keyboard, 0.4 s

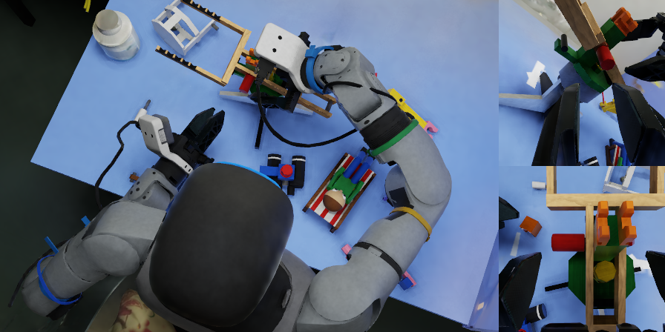R 23 831 334, -65 71 27, 38 0 92, 81. L -55 854 273, 58 6 81, 61 -70 -38, 24. Camera 1008, 0 98 22, 100 0 0

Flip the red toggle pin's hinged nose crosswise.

R> a4 f3 w2 L> x1
